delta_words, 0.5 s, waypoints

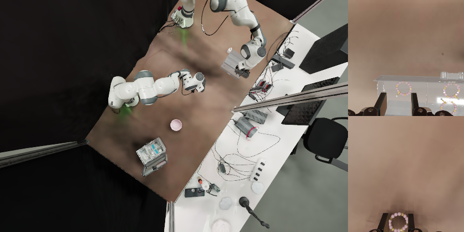R 201 1278 344, 0 100 0, -19 0 -98, 25. L 639 1169 455, 6 100 -7, -81 9 57, 33. Camera 1294, 0 100 3, 100 0 0

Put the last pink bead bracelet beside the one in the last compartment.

R right 1 up 7 near 2 tipnear 1 open 25 L up 14 tipaway 1 tipleft 1 close 1
